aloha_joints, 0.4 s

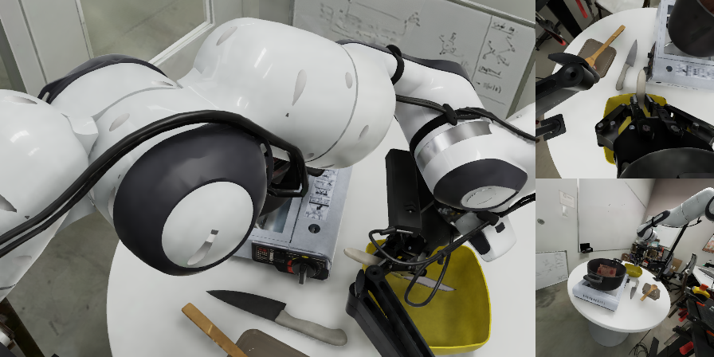R joints -13 58 -13 -71 27 103 23, 624 -173 152, -24 40 -88, 85 53 1, 18. Camera 87 -369 941, 53 41 -74, 61 -79 0
[-0.221, 1.004, -0.234, -1.240, 0.478, 1.791, 0.409, 0.22]

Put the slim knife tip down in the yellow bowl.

[-0.204, 1.022, -0.255, -1.218, 0.475, 1.785, 0.418, 0.00]
